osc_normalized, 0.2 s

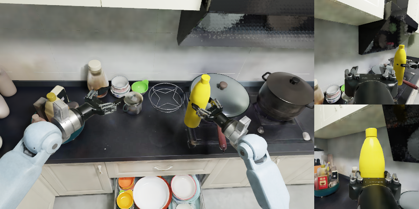R 601 -253 400, 83 56 0, 56 -83 0, 67. L 562 78 473, 74 -66 -12, -67 -75 0, 74. Camera 1 2 1070, 64 -10 -76, -6 -100 7

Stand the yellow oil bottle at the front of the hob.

[-0.006, -0.164, 0.007, -0.001, 0.007, -0.057, 0.49, 0.006, 0.164, -0.063, 0.003, 0.016, 0.024, -0.45]
